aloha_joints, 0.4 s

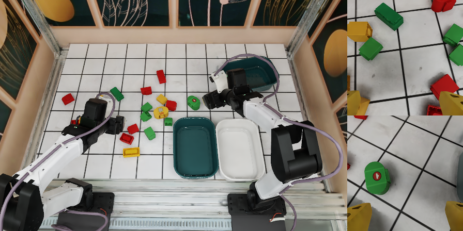R joints 16 91 56 -12 -10 -12, 400 -171 115, 59 33 -73, 50 -87 1, 71. L joints -17 64 33 -19 -10 -5, 293 237 109, 66 -5 -75, -14 -99 -6, 76. Camera -163 -23 964, 48 2 -88, 1 -100 -1
[-0.305, 1.111, 0.582, -0.334, -0.166, -0.085, 0.82, 0.275, 1.597, 0.980, -0.216, -0.181, -0.208, 0.77]

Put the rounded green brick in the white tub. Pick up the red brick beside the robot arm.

[-0.408, 1.257, 0.789, -0.725, -0.077, -0.107, 0.82, 0.384, 1.880, 1.409, -0.718, -0.136, -0.325, 0.74]
